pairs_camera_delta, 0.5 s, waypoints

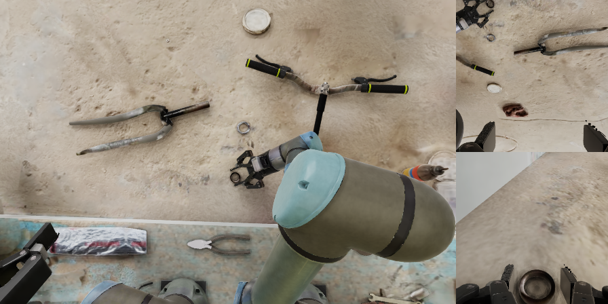R 30 90 1003, -73 37 57, -33 -93 18, 50. L -258 94 339, 10 -51 86, -99 1 12, 88. Camera 1027, -5 -18 -98

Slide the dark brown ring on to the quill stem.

R: position x=-2 y=+3 z=+8 rotation rx=+0.0 ry=+0.0 rz=+0.0 grip=+1 | L: position x=+0 y=+0 z=+0
